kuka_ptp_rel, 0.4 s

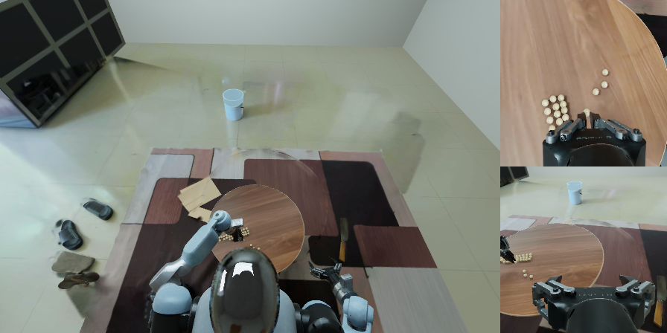R joints -111 78 72 135 18 -33 -39, 291 -331 248, 77 22 -60, 26 -97 -3, 104. L joints 34 -67 7 -86 35 37 76, 436 53 43, 3 -34 -94, -99 -11 0, 10. Camera -43 -9 1356, 62 3 -78, 6 -100 1

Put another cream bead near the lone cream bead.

L: PTP_REL {A1 -3.07, A2 -4.49, A3 3.80, A4 3.98, A5 1.13, A6 -2.24, A7 0.33}
L: GRIP(0.0)
